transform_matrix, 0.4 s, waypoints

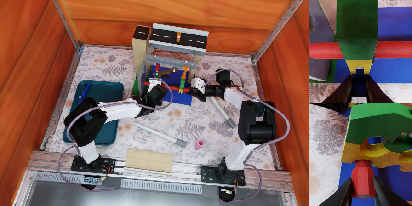R 394 -128 109, 22 85 -47, 96 -12 24, 25. L 375 47 102, 78 -7 -62, -12 -99 -3, 18. Camera -135 19 940, 47 2 -88, 8 -100 2
right matrix: -0.154 0.963 0.223 0.394 0.508 -0.116 0.853 -0.128 0.847 0.245 -0.472 0.109; gripper: 0.025
left matrix: 0.608 -0.117 0.785 0.375 -0.096 -0.993 -0.074 0.047 0.788 -0.030 -0.615 0.102; gripper: 0.018

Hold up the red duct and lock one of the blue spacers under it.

right matrix: -0.152 0.959 0.238 0.397 0.529 -0.124 0.840 -0.131 0.835 0.253 -0.488 0.109; gripper: 0.000
left matrix: 0.508 -0.122 0.853 0.381 -0.062 -0.993 -0.105 0.042 0.859 0.001 -0.512 0.097; gripper: 0.000
